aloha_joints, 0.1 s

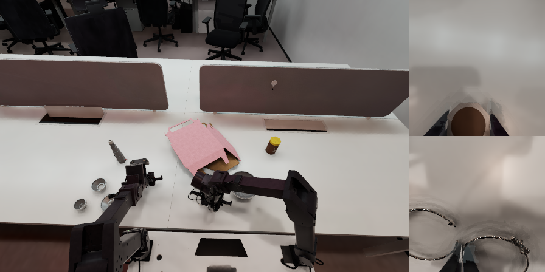R joints 63 114 81 -49 2 77, 178 51 13, 5 10 -99, -23 -97 -11, 2. L joints 9 66 23 -5 -1 0, 287 348 30, 63 12 -77, 18 -98 0, 34. Camera -100 75 817, 64 0 -77, 2 -100 2
[0.165, 1.156, 0.408, -0.084, -0.017, -0.007, 0.39, 1.104, 1.986, 1.408, -0.853, 0.036, 1.342, 0.02]

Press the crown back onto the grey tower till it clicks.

[0.165, 1.156, 0.408, -0.084, -0.017, -0.007, 0.27, 1.105, 1.986, 1.413, -0.863, 0.038, 1.344, 0.00]
